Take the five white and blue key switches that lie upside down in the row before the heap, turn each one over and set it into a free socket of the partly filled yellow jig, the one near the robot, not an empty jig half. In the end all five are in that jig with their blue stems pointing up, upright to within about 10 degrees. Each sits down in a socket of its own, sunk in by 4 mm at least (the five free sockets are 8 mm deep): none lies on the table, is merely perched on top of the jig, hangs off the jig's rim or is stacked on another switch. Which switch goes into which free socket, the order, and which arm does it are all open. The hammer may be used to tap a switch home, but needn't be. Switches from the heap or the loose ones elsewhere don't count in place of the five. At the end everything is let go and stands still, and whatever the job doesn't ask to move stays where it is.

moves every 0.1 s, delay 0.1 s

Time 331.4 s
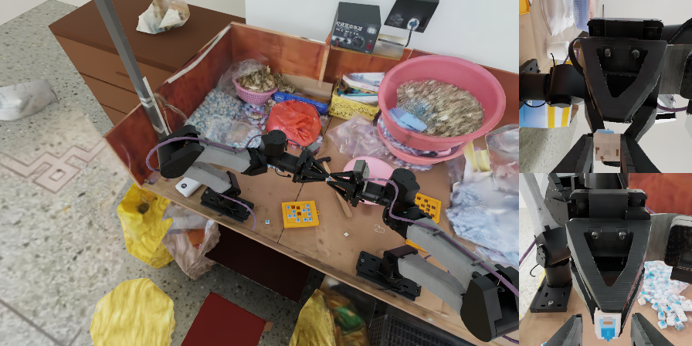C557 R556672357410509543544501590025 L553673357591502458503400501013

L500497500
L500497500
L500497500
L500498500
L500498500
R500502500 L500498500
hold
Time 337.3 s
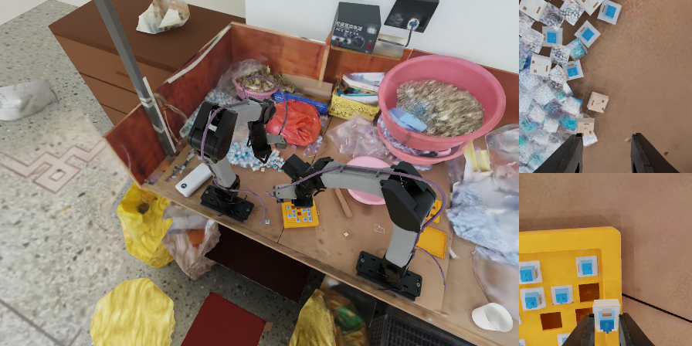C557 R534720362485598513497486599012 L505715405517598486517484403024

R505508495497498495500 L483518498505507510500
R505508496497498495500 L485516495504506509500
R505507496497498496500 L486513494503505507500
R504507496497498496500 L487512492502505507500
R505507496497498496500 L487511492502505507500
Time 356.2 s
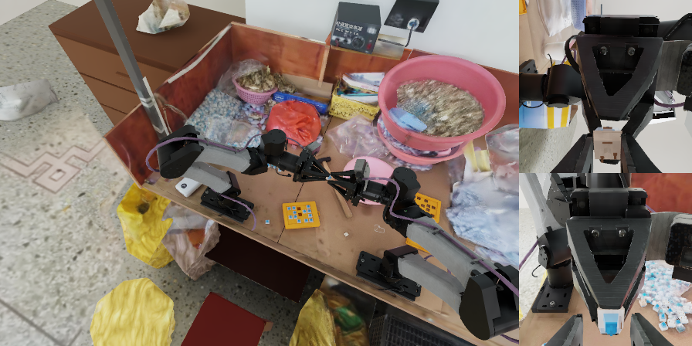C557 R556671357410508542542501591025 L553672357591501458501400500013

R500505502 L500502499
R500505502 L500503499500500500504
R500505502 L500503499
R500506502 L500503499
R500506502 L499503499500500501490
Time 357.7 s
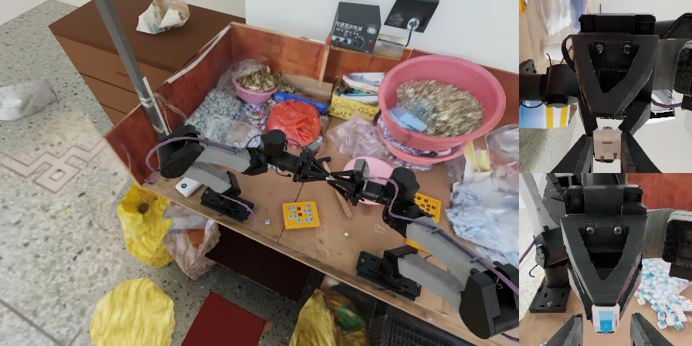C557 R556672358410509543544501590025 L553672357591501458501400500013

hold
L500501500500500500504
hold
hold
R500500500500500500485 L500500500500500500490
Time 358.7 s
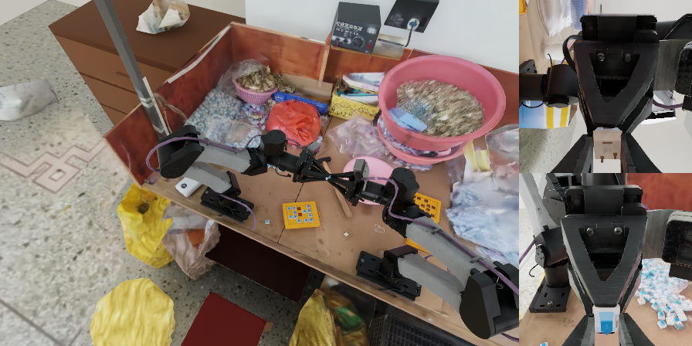C557 R556672358410509543544501590012 L553672357591501458501400501013

hold
L500500500500500500504
hold
hold
L500500500500500500490
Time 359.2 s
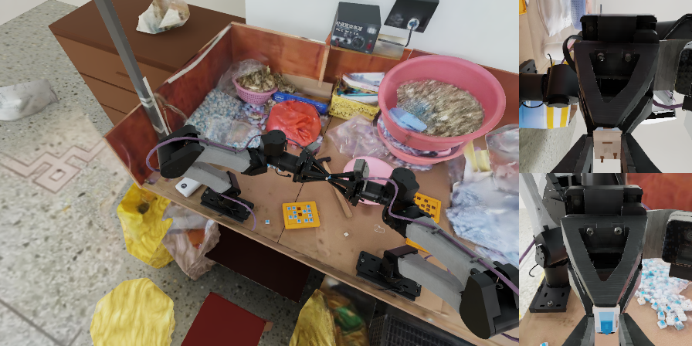C557 R556672358410509543544501590012 L553672357591501458501400501013

hold
L500500500500500500514
L500500500500500500512
L500500500500500500509
hold
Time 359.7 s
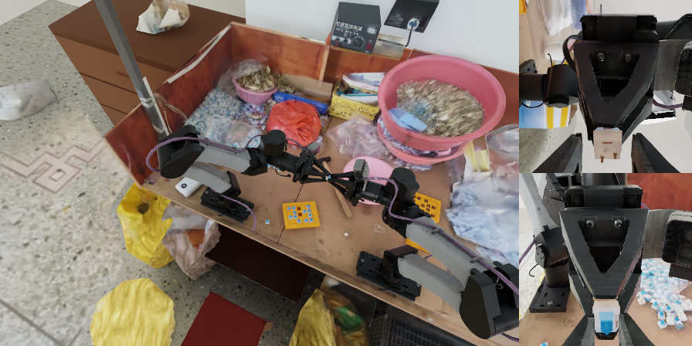C557 R556672358410509543544501590012 L553672357591501458501400501025

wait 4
R502500499 L496500502
R503500499 L491500504
R500510499499498492500 L485500507501499504500
R495520499498496484500 L481500509503499509500
R492528500498494477500 L474506512505499517500
R490530502498493474500 L471511515507500524500
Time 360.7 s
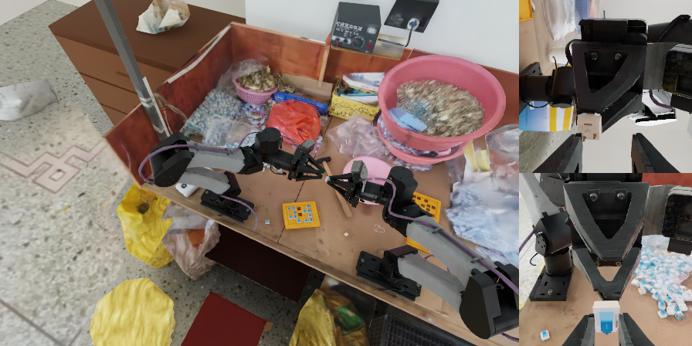C557 R555675357410516542542500591012 L549672360592504461504400499025

R491535500498493472500 L467520519507500529500
R492538499497493470500 L464531518506501532500
R494537499498494470500 L461540515504502533500
R495535500498494471500 L460541513504504532500
R499526499499496478500 L468531504502505524500
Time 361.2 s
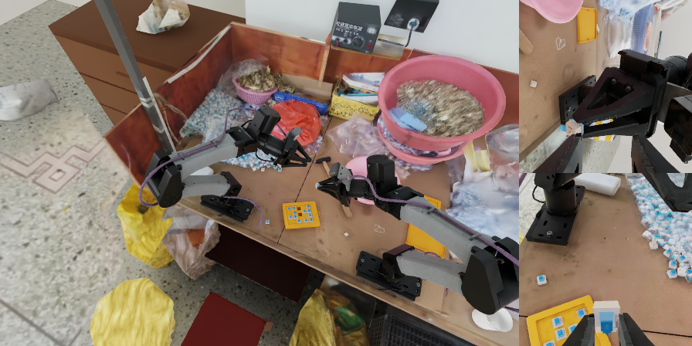C557 R550686358417546532532492594012 L539676373589536471534407489025

R499525500499495479500 L470527504502505521500
R498524500500495478500 L469526507504504521500
R497519501500495482500 L475518509505503517500
R497520501499495481500 L475520514506502518500
R498521501499495479500 L473524515506501520500
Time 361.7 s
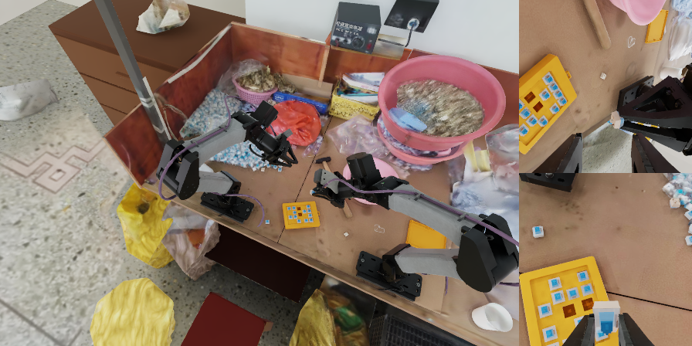C557 R548696358430567526523487596012 L529687379576559472558420486025

R497517501499495482500 L476519515506501518500
R497519501499495481500 L476522517506501519500
R498522501499495479500 L476524519507500520500
R497519501499495481500 L478521517505500518500
R498521500498495480500 L477523518506499520500
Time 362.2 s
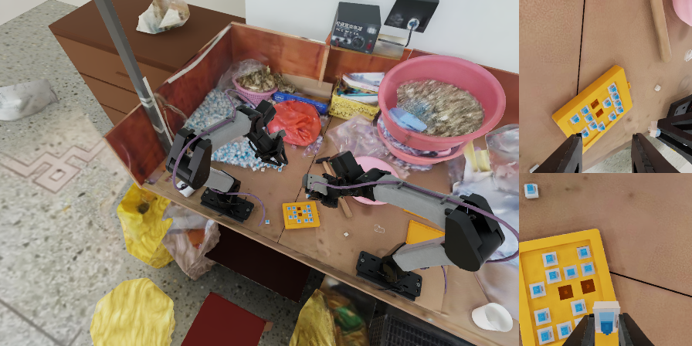C557 R545704359446582520514485598012 L522697387560577478574436481025

R500522500498495479500 L477525521507499521500
R499518500498495482500 L480520518506499518500
R499521499497495480500 L478523520506498520500
R500522499497494477500 L478525523508498521500
R499518499498495481500 L482520519506498518500
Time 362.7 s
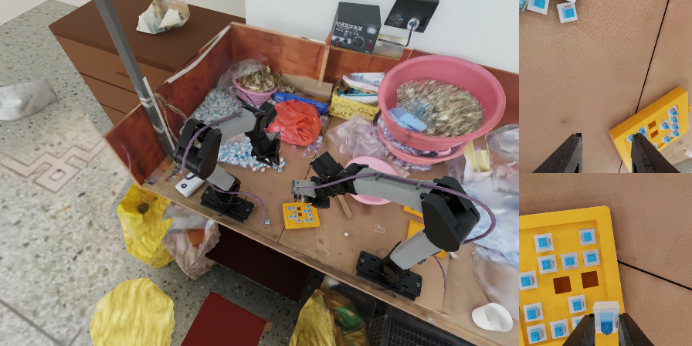C557 R542712360464592516505485599012 L515707394541590485587456479025

R502517498498495482500 L481521518506498518500
R505514497498496484500 L481520516506497518500
R503512498497496485500 L481522514506497519500
R503512497497496486500 L483521510505497518500
R504510496497497488500 L484518506503497516500
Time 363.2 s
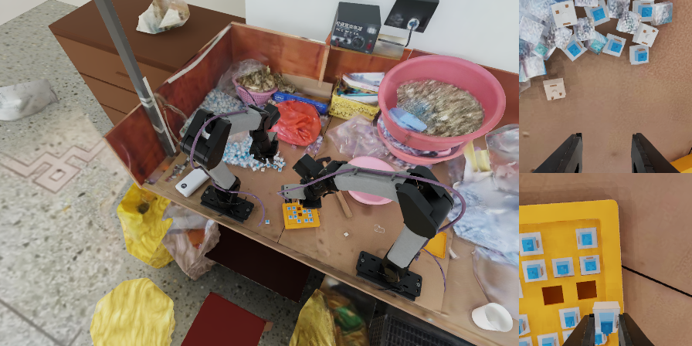C557 R539719361480597514498485599012 L510715401523597494594476477025

R505508496497497489500 L485515504502496514500
R504507496497497491500 L486512502501496513500
R504505496497498492500 L487511500501497512500
R504505495497498493500 L487510499501497511500
R504504495497498493500 L487510498500497511500
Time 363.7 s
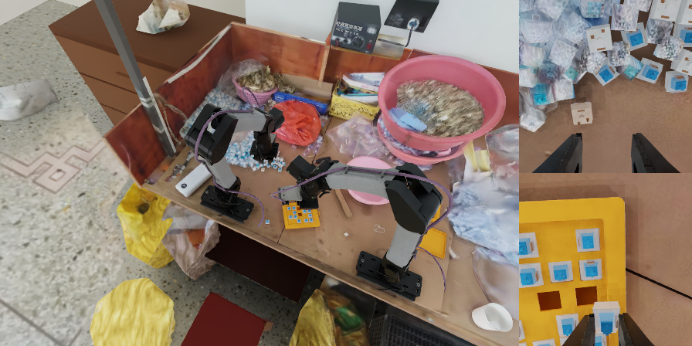C557 R539721361488598513496487599012 L508720404511599500597489478025

R503503495497498494500 L488508497499497509500
R503503495497498495500 L489507497499497509500
R504502495497498496500 L490506496499497508500
R504502495497498496500 L490505495499498507500
R504502495497498496500 L491504494498498506500
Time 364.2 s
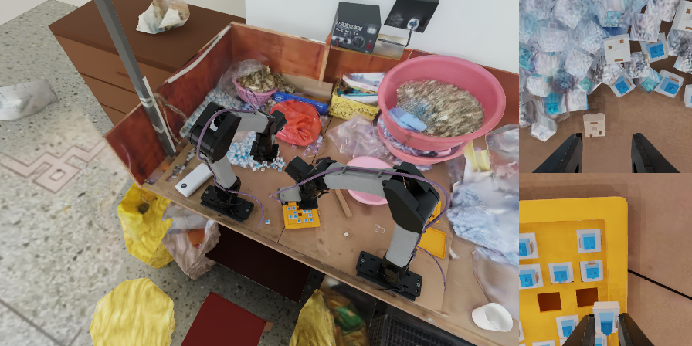C557 R539722361490599513495487599012 L507722405505600503598495479025

R504502495497498496500 L491503494498498505500
R504502495497498496500 L492502494497498505500
R504502495497498496500 L492502494497498505500
R503502496498498497500 L492502494497498505500
R502501497498499498500 L492502494497498505500
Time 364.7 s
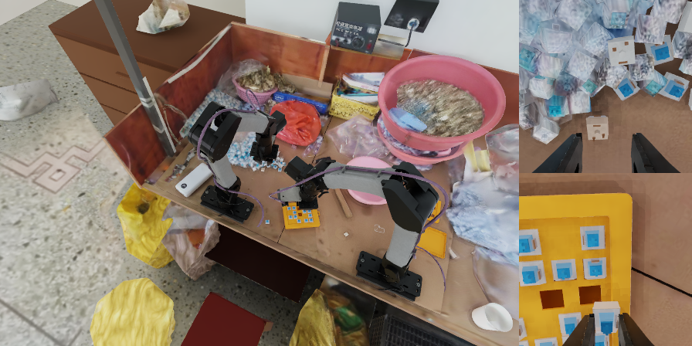C557 R539722360491599511494488599012 L506723405504600503598496479025

R501501498 L492501493497498504500
L493501493497498504500
L493501493497498504500
L493501493497498504500
L493501494497499504500
L493501494497499504500
L493501494497499504500
L493501494497499504500
L493501494497499504500
L493501494497499504500
L493501494497499504500
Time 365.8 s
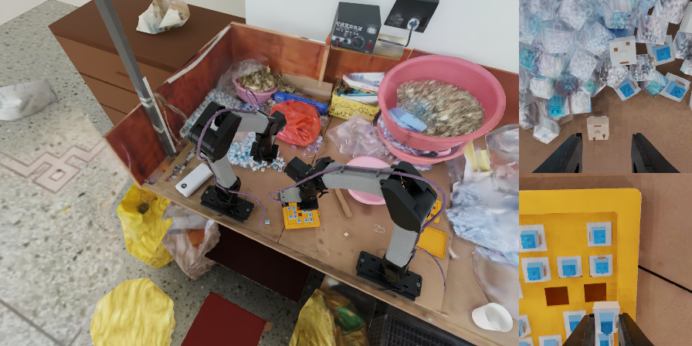C557 R540722360493599510493490599012 L506723405504600503598497480025

L494501494497499504500
L495500496498499503500
L498500498
hold
hold
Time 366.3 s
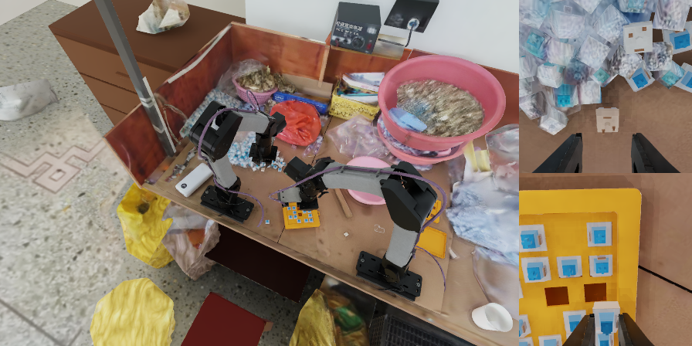C557 R540722360493599510493490599012 L504723404501600500598500481025

hold
R500501499499500499500 L500502500
R500503498497499499500 L499505500
R499504497496499498500 L499507500
R499505497496499498500 L499509500
R499505496495500497500 L500511501
R499504496496500498500 L500508502
